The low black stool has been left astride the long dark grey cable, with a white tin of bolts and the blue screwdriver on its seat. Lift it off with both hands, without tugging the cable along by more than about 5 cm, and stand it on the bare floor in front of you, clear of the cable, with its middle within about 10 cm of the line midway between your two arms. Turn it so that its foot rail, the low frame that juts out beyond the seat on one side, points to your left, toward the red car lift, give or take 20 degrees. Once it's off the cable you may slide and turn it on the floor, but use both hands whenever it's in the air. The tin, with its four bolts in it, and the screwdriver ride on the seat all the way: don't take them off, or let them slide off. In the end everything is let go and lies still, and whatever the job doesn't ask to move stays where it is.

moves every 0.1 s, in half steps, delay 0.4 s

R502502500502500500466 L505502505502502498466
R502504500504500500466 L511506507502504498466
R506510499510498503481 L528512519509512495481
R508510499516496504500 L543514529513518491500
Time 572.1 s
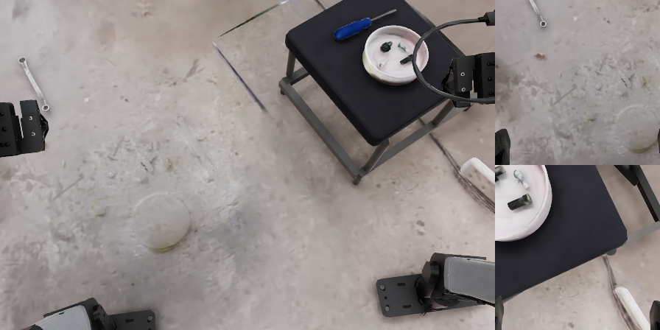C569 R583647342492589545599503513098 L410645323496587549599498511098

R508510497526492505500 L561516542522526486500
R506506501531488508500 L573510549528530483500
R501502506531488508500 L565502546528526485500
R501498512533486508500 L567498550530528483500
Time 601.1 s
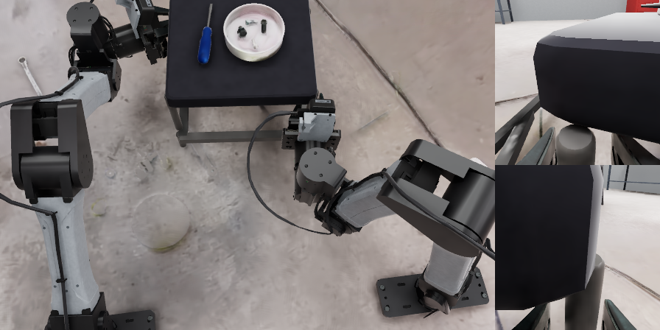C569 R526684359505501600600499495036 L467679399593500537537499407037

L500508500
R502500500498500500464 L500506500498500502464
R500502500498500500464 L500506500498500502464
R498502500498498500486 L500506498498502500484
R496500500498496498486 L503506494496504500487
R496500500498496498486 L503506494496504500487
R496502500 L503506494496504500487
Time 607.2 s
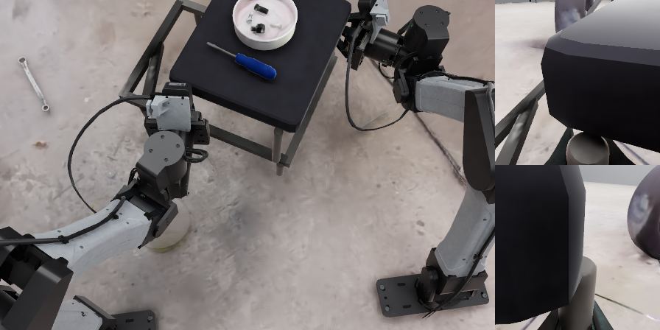C569 R530672393411504545545497589015 L469670355503508600600498497014

R463508522492468503490 L515494494515456496490
R464526516490472503490 L511512495512460497490
R469544510488478501490 L506528497510466497490
R473556507486482500490 L508540501510470497490
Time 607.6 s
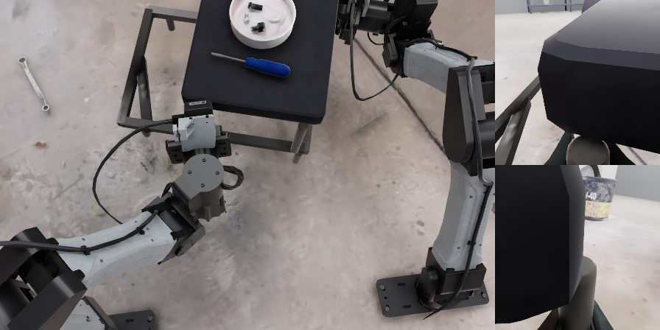C569 R524668399403500524524492597015 L473668347486504599599499514015

R479560504484488500490 L503542504508476499490
R484560500484490500490 L499542506508480499490
R484564496480494500490 L495544507503482504490
R487564494478494499490 L491552505501484510490
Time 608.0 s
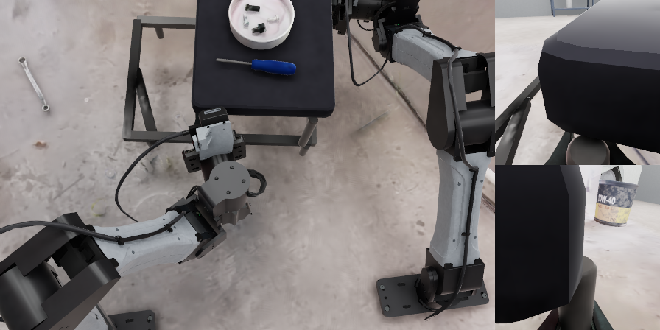C569 R519670403400499510510490599015 L476670344471502596596499529014

R487570490472494499490 L488562503494486515490
R487578488468494498490 L484574498489488523490
R488574486466494498490 L482576496487488527490
R488574482466496498490 L481582494484488530490
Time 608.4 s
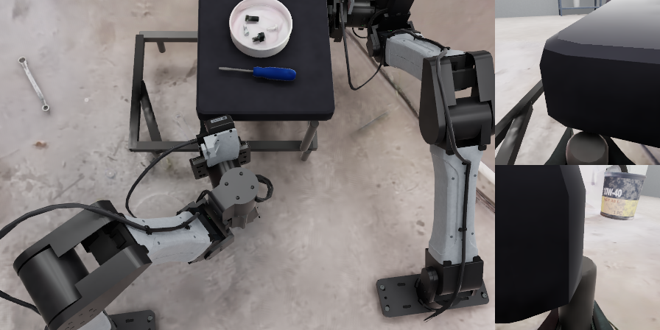C569 R519678404400500507507495600015 L477676344468502595595500532015

R488570482468496498490 L481580494484490530490
R488566482470496498490 L481578494484490530490
R488564482470494498490 L483578494484490530490
R490564483470494498490 L483578494484490532490
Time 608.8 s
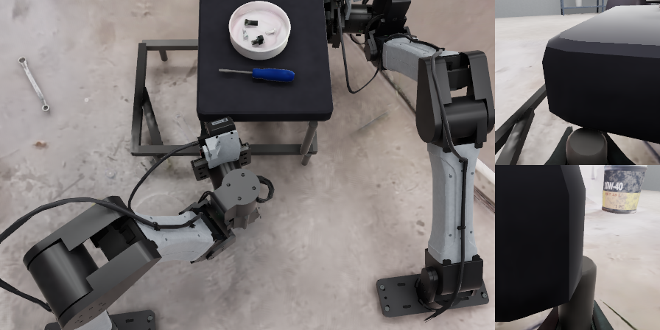C569 R519683404400501507507499600015 L477678344466502594594501534015

R490564483470496498490 L482576496484490532490
R490564483470496498490 L482576496482490532490
R490562483472496499490 L485574494482492532490
R492558483472494497490 L486572496480494532490
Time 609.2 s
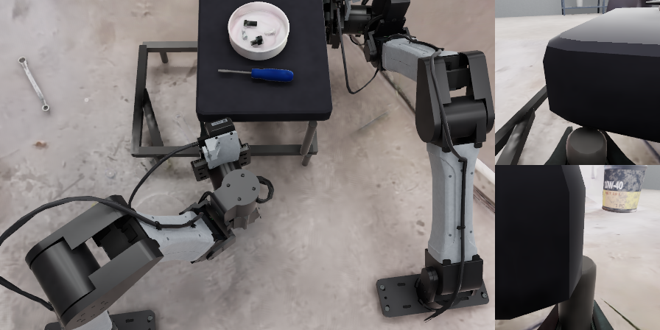C569 R518684404400501507507500600015 L477679344466502594594500534014

R492558483474494497490 L486572496480494532490
R492558483474494497490 L487572494480494530490
R492556485474494497490 L489570495478496530490
R492556485474494497490 L491570495478496530490
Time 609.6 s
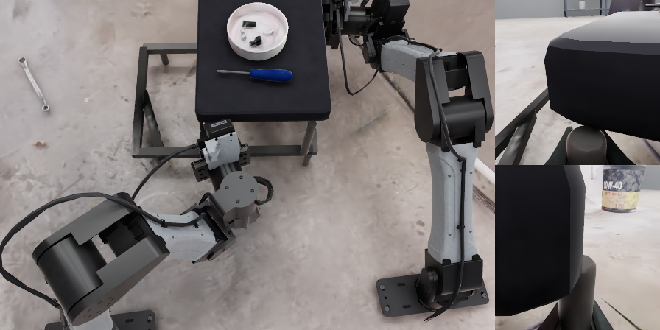C569 R518684404400500507507501600015 L476679344465500594594499535015

R494560485476494495514 L491570493479496528514
R496562485476494495505 L493572493479496526506
R498560486480494496531 L495568493481496522532
R502554496486498498523 L504544498486502514524
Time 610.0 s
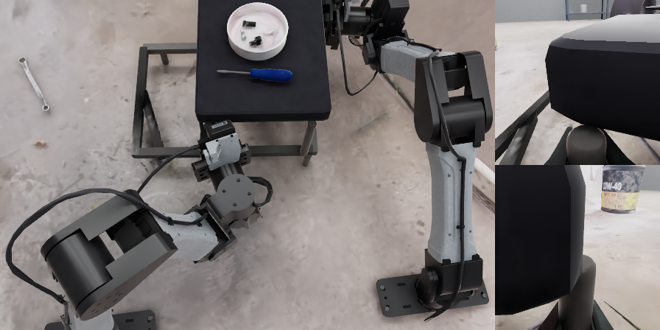C569 R518684404400500508508501600015 L476679344464498593593499536015

R514554504488502499531 L511536491491504511532
R534546520492510499517 L520530486493506509518
R557534525494516499509 L530530467493508509510
R575524529494518499500 L535530456490510513500
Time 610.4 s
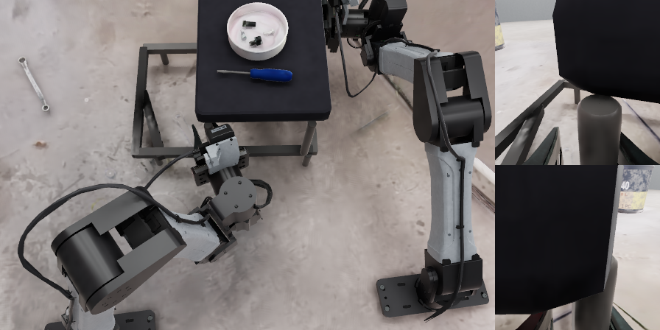C569 R517686401400500502502502600039 L475683343460499592592502540039

R569522532494520499500 L528528465490510515500
R572516535494522499500 L524526471490510515500
R565514532494522499500 L521522474490508515500
R561512529494522499500 L523522473490510517500
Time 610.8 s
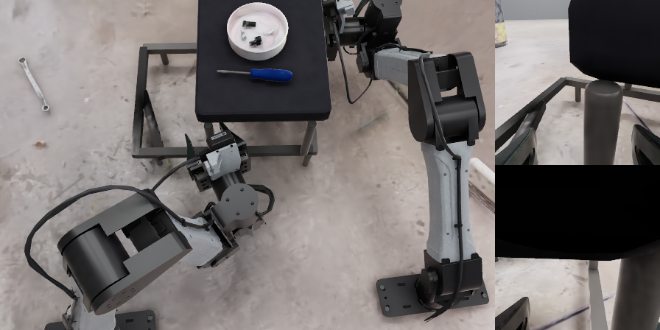C569 R517689397400500496496502600063 L476683340459499591591498541063

R555506531494522499500 L525520473490512517500
R549500530496520500500 L521518478492510515500
R547494532498520500500 L516516486492508515500
R544490534498522500500 L518512488492510513500
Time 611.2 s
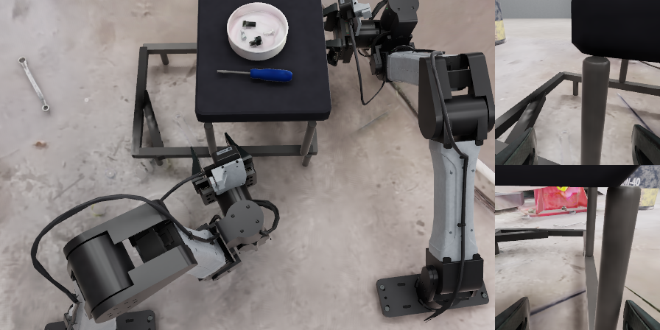C569 R525691398400500498498502600063 L479684334461499592592497539063

R544490534500522500500 L520514488492510517500
R545488532500522500500 L520512486492512517500
R546484534502522500500 L522510486494512515500
R542482533502522500500 L517510492492510517500
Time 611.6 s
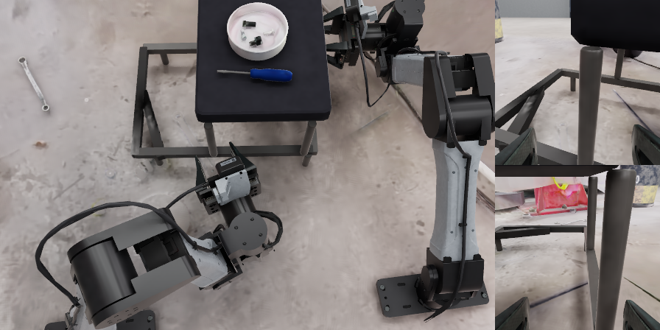C569 R528693398400500499499503600063 L480684330462499592592495538063

R536480533502522500500 L516510498492510517500
R530482532500520500500 L514514502491510521500
R528480532500520500500 L514512502492510519500
R528478534500520500500 L514512502492510519500
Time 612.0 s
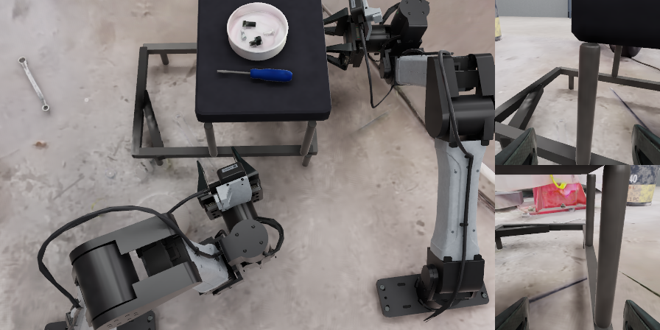C569 R530694398400500500500503600063 L482684328463499593593494537063

R528478534500520500500 L516512502492510519500
R525480529500518500500 L514512502492508519500
R517486524498516500500 L512510503494508517500
R506496517498510500500 L508510503494506513500
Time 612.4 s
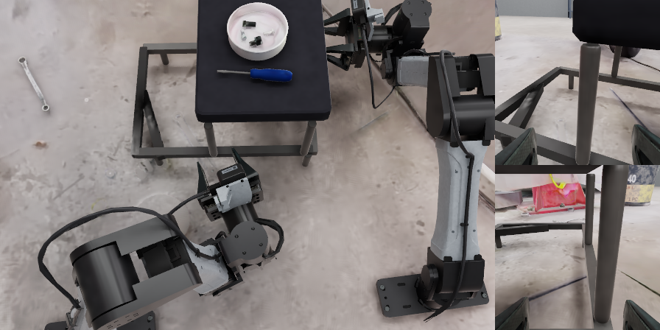C569 R531694398400500500500503600063 L482684327463499593593494537063

R499504508496506500500 L506508503495504511500
R498508504 L504508500497502510500
R498506500
R498504498
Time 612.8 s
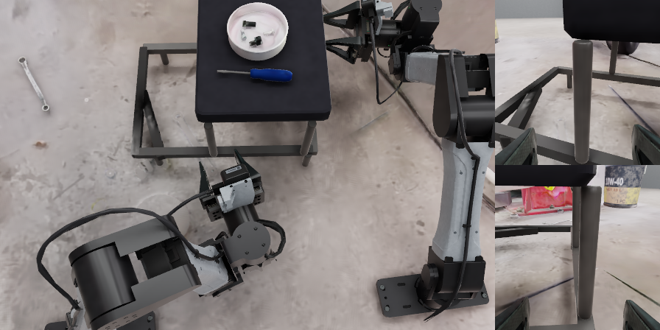C569 R535691400400500506506501600063 L482685327465499594594498535063

L498504500
L498506500
L500508500
L500508500
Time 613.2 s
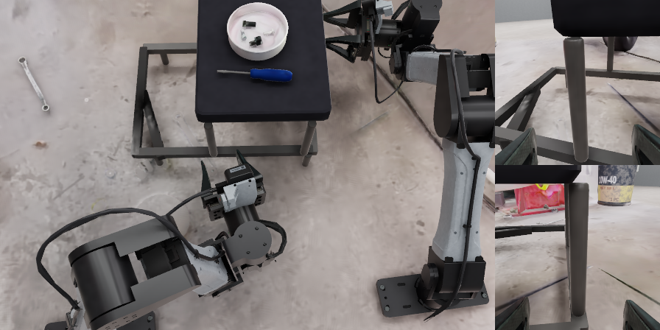C569 R535691402400500510510503599063 L483685328467499594594503533063

L500506500
hold
hold
hold
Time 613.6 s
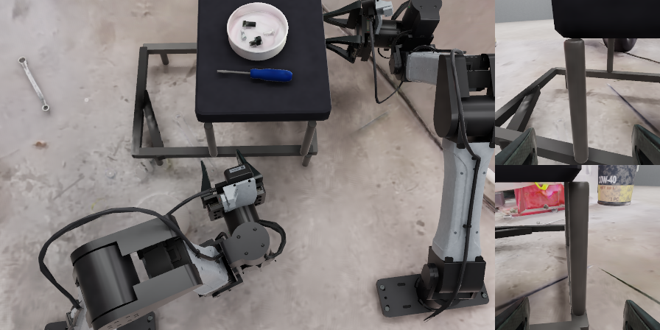C569 R535691402400500510510503599063 L483685328467499594594503533063

hold
hold
hold
hold
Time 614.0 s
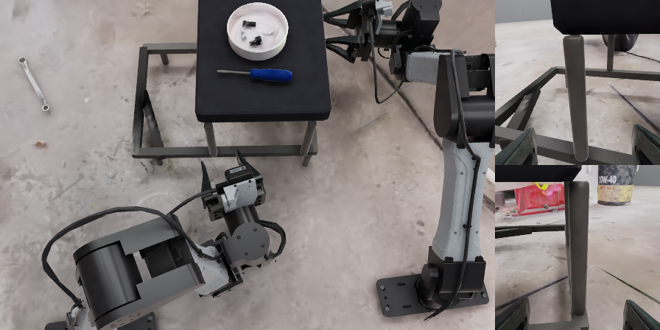C569 R535691402400500510510503599063 L483686328467499594594503533063

hold
hold
hold
hold
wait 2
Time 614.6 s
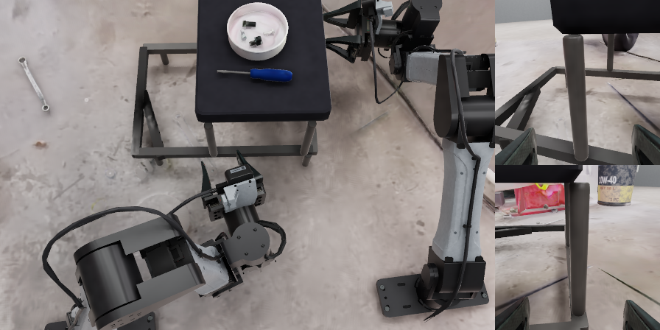C569 R535691402400500510510503599063 L483686328467499594594503533063

done
